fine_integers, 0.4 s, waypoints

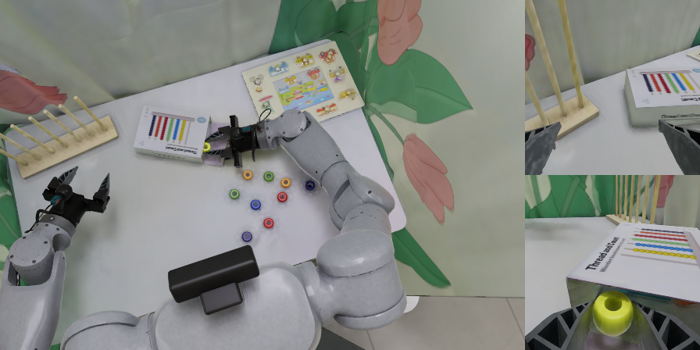R 434 -23 41, 20 94 -28, 98 -21 0, 27. L 415 257 147, 77 -45 -46, -50 -87 0, 78. Camera 25 -47 1195, 24 -8 -97, -31 -95 0
43356,-2332,4112,-15944,-12790,-11939,2733,41458,25654,14716,23926,-6404,14484,7837

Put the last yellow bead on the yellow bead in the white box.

43885,216,3771,-15872,-12793,-11999,4233,41458,25654,14715,23926,-6404,14484,7839
